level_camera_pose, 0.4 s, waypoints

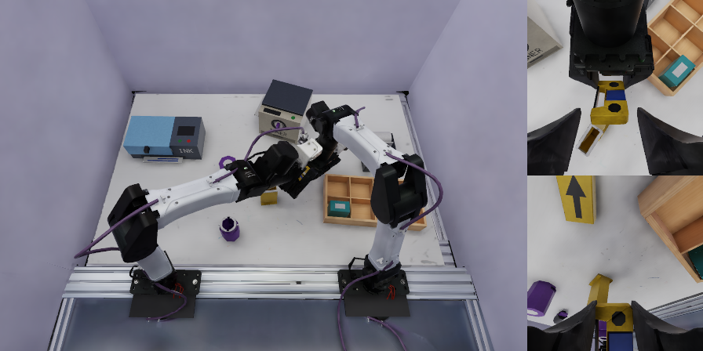R 122 846 454, -14 99 -3, 64 7 -77, 46. L 84 784 420, 58 61 54, 64 7 -77, 73. Camera 957, -1 88 47, 100 1 0
R530712364486599497564507423046 L521696355558561554564507423073

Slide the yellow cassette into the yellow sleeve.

R530712364486599497564507423000 L521696355558561553563506423070
